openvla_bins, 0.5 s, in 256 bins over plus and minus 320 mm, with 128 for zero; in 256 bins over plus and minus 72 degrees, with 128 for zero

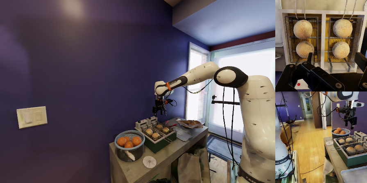R 210 244 905, 1 99 12, -81 8 -59, 87. Camera 637, -1 -99 -12

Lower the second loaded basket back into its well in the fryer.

128 128 128 128 128 128 254
